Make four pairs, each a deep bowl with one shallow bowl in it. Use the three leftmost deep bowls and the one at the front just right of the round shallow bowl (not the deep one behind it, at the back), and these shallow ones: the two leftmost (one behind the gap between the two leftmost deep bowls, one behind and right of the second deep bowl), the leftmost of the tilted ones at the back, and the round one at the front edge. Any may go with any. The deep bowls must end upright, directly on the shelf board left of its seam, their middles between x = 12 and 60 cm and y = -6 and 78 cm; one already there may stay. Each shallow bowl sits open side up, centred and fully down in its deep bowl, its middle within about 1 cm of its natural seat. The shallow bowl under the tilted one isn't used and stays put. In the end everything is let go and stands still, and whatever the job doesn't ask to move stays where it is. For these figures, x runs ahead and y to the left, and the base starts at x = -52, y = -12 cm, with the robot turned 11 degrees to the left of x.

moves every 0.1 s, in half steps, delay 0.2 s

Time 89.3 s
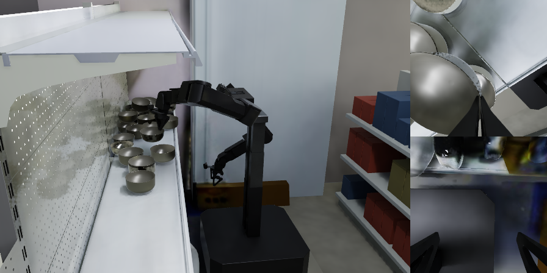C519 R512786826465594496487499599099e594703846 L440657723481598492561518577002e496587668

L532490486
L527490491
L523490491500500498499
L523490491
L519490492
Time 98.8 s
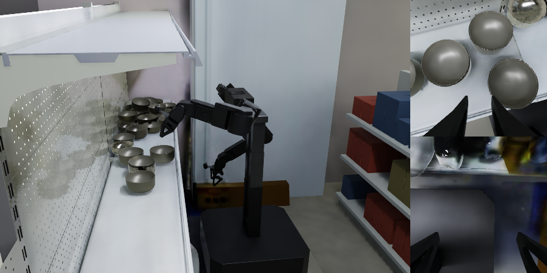C519 R512786826465594496487499599099e594703846 L446650682442581509516501599029e539609636

L496506499497508496500
L494512497493514489500
L489520491488520484500
L483526490484526482500
L483532488484526480500
L484536486483524478500
L484538486483524476500
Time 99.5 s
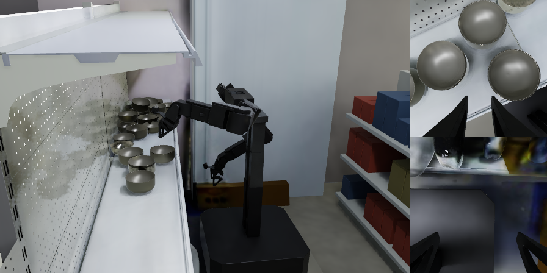C519 R512786826465594496487499599099e594703846 L445652682453587513535505594029e536608637

L481538488483526478500
L484538486483526478500
L486540484483526478500
L478540483488516484500
L472538482491506491500
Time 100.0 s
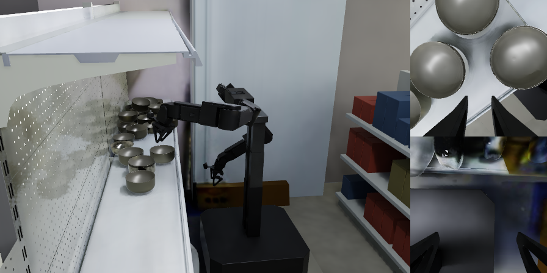C519 R512786826465594496487499599099e594703846 L443658680472595511559508580029e526605640

L478536483493504493500
L481530488495504493500
L485526490495502493500
L489524493497502496500
L491524495497504496500
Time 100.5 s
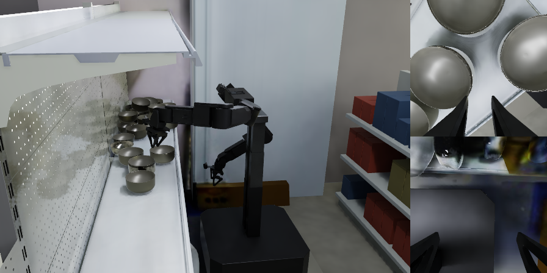C519 R512786826465594496487499599099e594703846 L438663677479597508565508576029e519605642

L491526493495504495500
L489526493495504495500
L493522495495502495500
L497518496
L500514498
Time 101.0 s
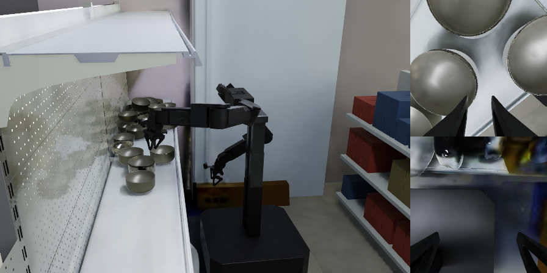C519 R512786826465594496487499599099e594703846 L435666676480598508567507574029e516605644

L502514498
L502514498
L502514498
L502512502
L500506500
hold
